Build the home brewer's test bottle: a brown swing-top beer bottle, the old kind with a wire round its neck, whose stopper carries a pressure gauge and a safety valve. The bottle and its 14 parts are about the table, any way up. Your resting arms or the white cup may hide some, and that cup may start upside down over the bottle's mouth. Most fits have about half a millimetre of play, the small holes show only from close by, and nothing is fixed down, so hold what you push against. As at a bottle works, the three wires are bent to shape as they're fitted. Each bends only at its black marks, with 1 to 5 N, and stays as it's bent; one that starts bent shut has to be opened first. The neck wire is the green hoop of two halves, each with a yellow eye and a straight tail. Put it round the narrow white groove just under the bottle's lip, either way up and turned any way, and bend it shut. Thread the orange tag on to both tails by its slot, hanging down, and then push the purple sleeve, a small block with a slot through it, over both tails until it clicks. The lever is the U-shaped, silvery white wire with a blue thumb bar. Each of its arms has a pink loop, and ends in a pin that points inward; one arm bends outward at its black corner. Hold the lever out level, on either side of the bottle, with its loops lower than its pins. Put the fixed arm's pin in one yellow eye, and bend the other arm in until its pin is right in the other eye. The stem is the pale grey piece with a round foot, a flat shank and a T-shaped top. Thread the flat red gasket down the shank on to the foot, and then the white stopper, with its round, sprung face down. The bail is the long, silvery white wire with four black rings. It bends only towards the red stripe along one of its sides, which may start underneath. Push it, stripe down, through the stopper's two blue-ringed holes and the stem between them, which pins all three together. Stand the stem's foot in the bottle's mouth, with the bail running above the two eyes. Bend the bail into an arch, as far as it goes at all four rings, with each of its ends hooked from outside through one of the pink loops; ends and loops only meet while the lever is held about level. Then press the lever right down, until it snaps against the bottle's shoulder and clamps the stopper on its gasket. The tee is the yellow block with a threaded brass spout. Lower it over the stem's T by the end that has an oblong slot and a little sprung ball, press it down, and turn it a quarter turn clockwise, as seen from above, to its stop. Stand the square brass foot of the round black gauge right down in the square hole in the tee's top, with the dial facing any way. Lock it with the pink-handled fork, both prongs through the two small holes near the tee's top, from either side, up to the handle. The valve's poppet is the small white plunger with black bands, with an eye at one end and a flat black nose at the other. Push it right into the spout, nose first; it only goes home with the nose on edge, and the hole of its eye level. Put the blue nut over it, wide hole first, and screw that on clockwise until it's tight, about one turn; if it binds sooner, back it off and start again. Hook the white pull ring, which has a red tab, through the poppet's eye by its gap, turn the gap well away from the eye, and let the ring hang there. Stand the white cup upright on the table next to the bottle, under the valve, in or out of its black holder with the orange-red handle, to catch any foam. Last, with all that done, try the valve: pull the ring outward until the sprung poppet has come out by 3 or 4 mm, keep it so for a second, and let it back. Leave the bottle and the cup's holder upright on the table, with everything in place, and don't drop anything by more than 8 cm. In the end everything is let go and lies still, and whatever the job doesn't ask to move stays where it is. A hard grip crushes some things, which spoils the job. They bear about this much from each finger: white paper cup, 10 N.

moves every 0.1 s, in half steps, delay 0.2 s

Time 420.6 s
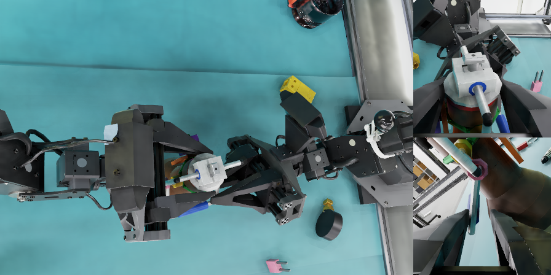C565 R561653270405501468476566571017 L557634274599510507507499400044

R497504510
R497504508
R497502506
R497502506
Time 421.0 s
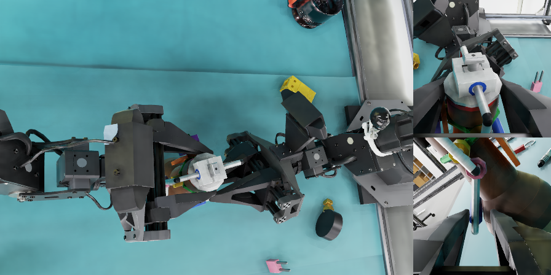C565 R561653271405500468475563574017 L557634274599510507507499400044

R497502506
R498502504
hold
hold
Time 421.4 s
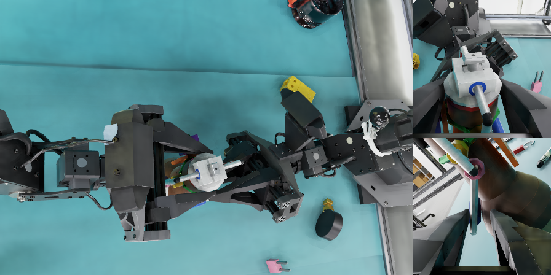C565 R561654271405500468475563574017 L557634274599510507507499400044

hold
R502496498496500500500
R503494494494500499500
R517494496492500499500
R526492499494498499500
R526494499
R526494499
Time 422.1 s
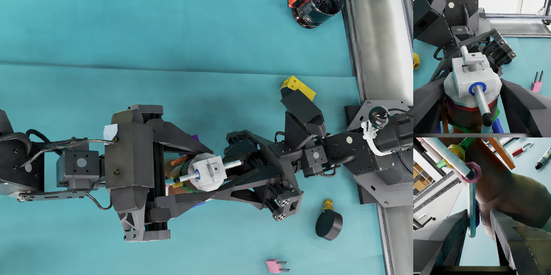C565 R561653272405500469476564573017 L557634274599510507507499400044

R524496503
R524496505
R523494507
R523494507
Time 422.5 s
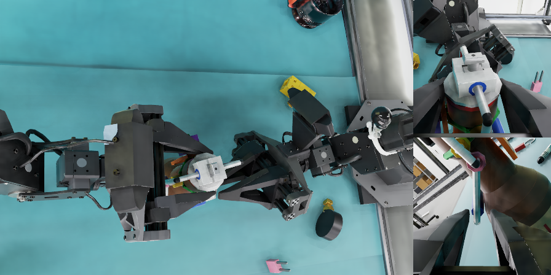C565 R564653272405500468476565572017 L557634274599510507507499400044

R524496505
R522496502
R516496502
R512496501
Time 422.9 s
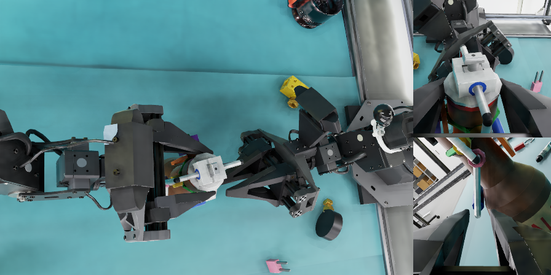C565 R567653273405500468476566571017 L557634274599510507507499400044

R508496501
R508496501
R508496501
R508496501
R506498499
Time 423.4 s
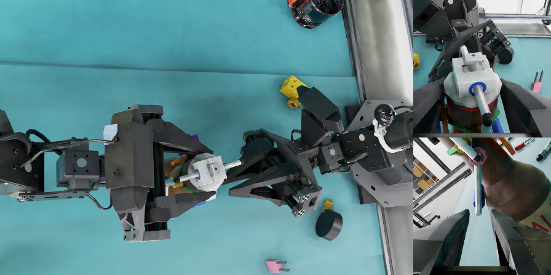C565 R568653273405499468475566571017 L557634274599510507507499400044

hold
hold
hold
hold
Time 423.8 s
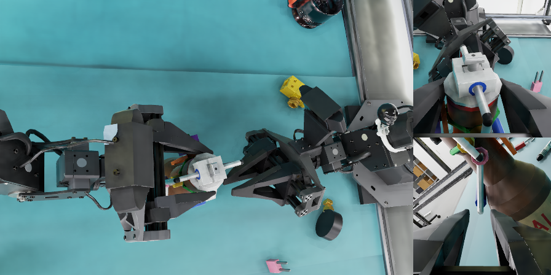C565 R569653273405500468475566571017 L557634274599510507507499400044

R527472507
R557442514
R558436518
R546448519500502496500
R524478523505506488500
R507496527510510483500
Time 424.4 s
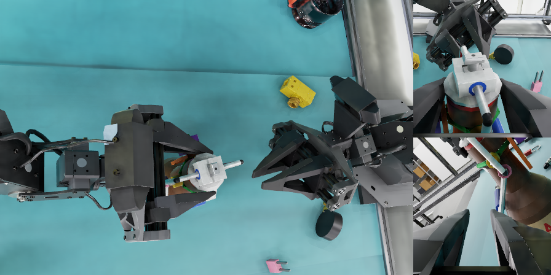C565 R577643275405499468475565572017 L557634274599510507507499400044

R488522541517514474500
R475538550520518466500
R461554566525522458505
R452560575527524453505
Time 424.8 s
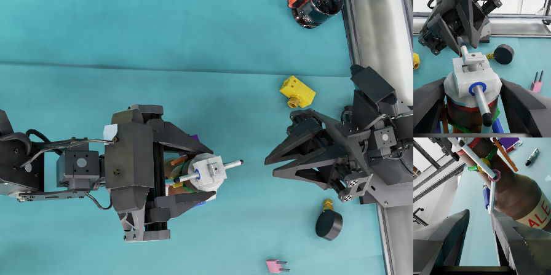C565 R579643280404512474486561578017 L557634274599510507507499400044

R454574590528526443505
R457582598529526435500
R471586601526524426500
R487586601521522420500
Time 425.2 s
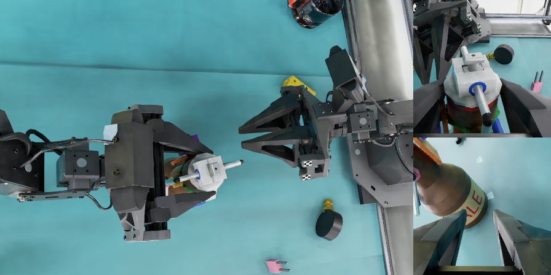C565 R573655294411545492515546587023 L557634274599510507507499400044

R502566593518520429505
R509542565510512447505
R517536562504510440500
R535530564496516429500
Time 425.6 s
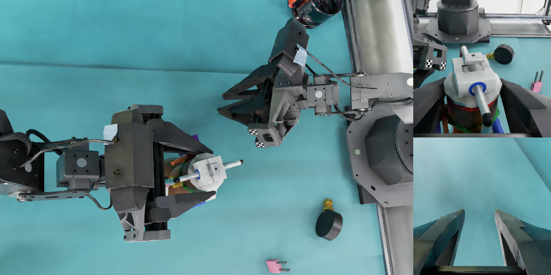C565 R574669311442580511541517589028 L557634274599510507507499400044

R553526566491518419500
R562502555487514418505
R566484543481510419505
R575454530467506416506
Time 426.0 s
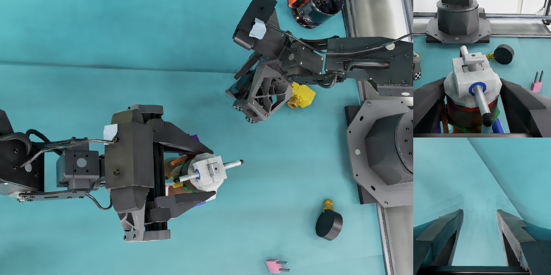C565 R582674321479597512551500586029 L557634274599510507507499400044

R584434521457506411500
R575418510450506418500
R562410505447504428500
R542426503454504445505
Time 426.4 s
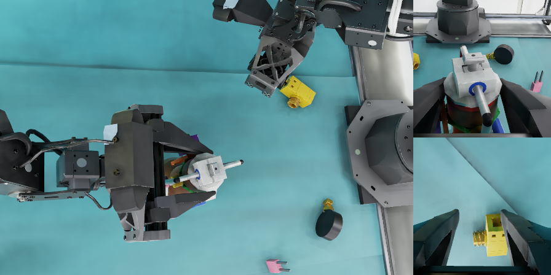C565 R597667325531595492550491586035 L557634274599510507507499400044

R528446503460504457505
R514490502475502475500
R504524502485502486500
R498566502493502493500
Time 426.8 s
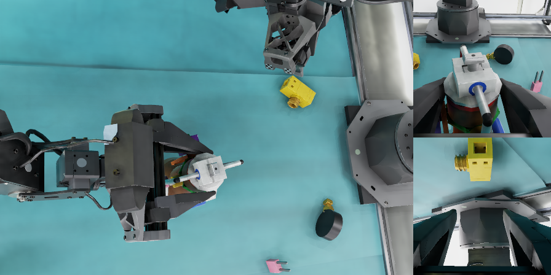C565 R606656325559574469549497587039 L557634274599510507507499400044

R496596504
R498570502
R500530500
R500506500
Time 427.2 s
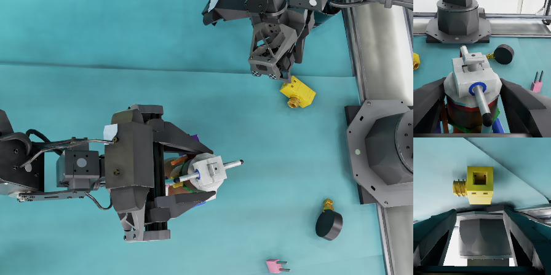C565 R606669325562571466549499587040 L557634274599510507507499400044

hold
hold
hold
hold
hold
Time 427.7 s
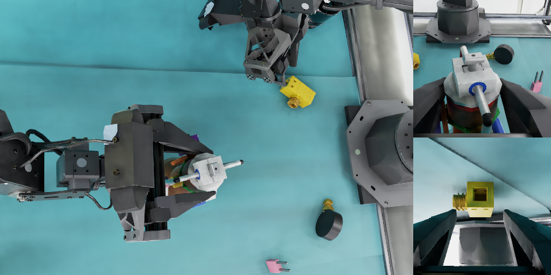C565 R606670325562570465549499587040 L557634274599510507507499400044

hold
hold
hold
R506510497
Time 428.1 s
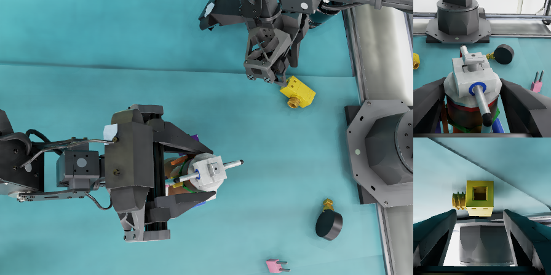C565 R607670325562570465550500587040 L557634274599510507507499400044

R513518493
R517522488
R519522488502500500500
R517518490
R513514491
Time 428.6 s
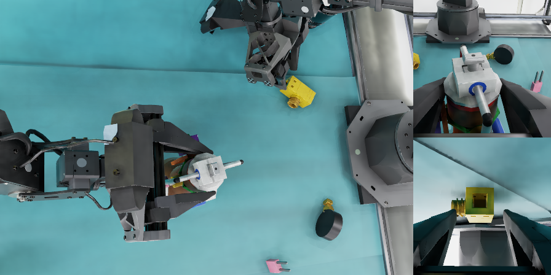C565 R608672325562570465550500587040 L557634274599510507507499400044

R513510491
R513510489
R513512489
R513510491
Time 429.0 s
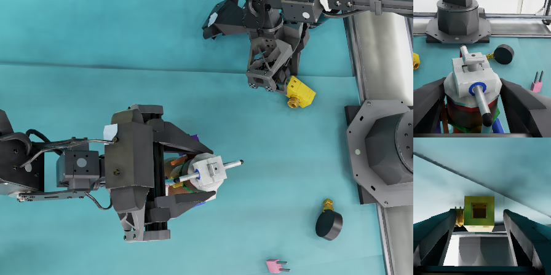C565 R610675324561571465550500587040 L557634274599510507507499400044

R509506493
R507502495
R504500496
R505500494
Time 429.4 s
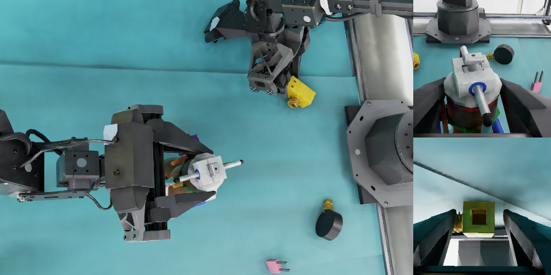C565 R611676323561571465550499587040 L557634274599510507507499400044

R504500496
R504500496
hold
hold
hold
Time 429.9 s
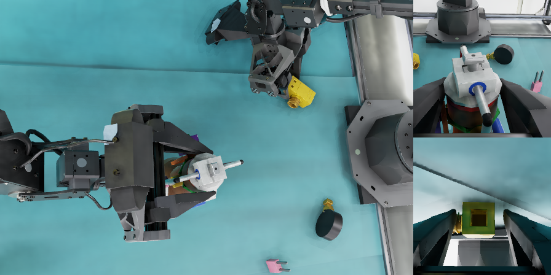C565 R612677323562570465550499587040 L557634274599510507507499400044

R498498500500500500460
R498498500500500500460
R500498500500500500475
R500498500500500500475
R500498500500500500475
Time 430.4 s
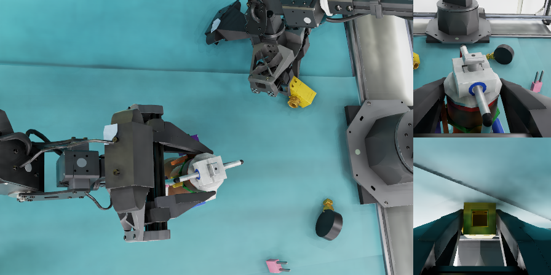C565 R612677322562570465550499587025 L557634274599510507507499400044

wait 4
R494476497498498502490
R490454497495496506490
R457440487482482520490
R424438478468470535490
R395436463456456552490
R382432453449448561490
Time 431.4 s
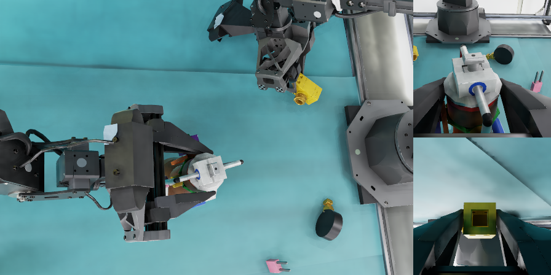C565 R609669321560571463545509589025 L557634274599510507507499400044

R383428447449444563490
R389426444451444563490
R400420441453444561490
R406416440455442564490
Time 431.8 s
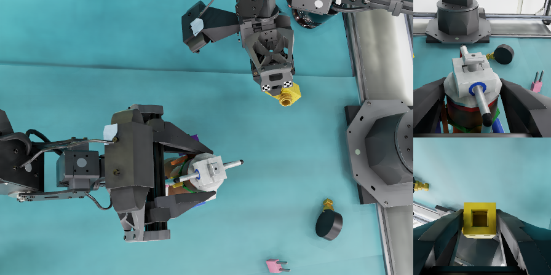C565 R590658313547577457506546589025 L557634274599510507507499400044

R415410434455440564490
R421408431457440564490
R431404430459440564490
R439400427459438566490
